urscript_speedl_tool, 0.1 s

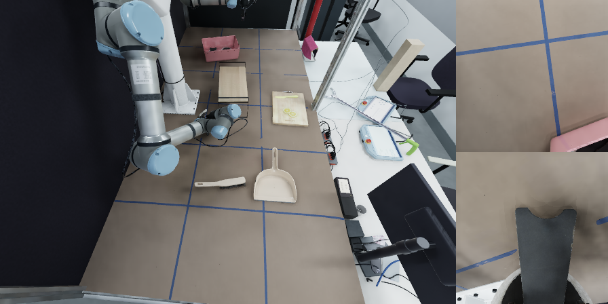R -160 918 872, -61 66 43, -57 0 -82, 62. L 135 768 1957, 0 100 5, -21 5 -98, 87. Camera 1014, -1 83 56, 100 1 0

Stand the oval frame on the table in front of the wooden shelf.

speedl(in_tool([0.000, 0.000, 0.000, 0.00, 0.00, 0.00]), a=5) # right
rq_move(68) # right
speedl(in_tool([0.000, 0.000, 0.000, 0.00, 0.00, 0.00]), a=5) # left
rq_move(0) # left
